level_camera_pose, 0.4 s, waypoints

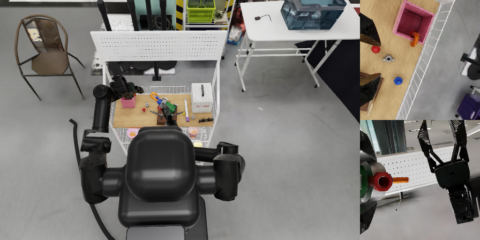R -82 1005 686, -37 -60 71, 22 -79 -57, 60. L -243 1071 792, 16 89 44, 90 -31 30, 45. Camera 1268, 2 87 50, 100 -2 0
R480751422463440571522421443060 L439768448516589544590469530045

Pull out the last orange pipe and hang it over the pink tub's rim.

R480751422463440571522420443019 L448753437535589529567455559046
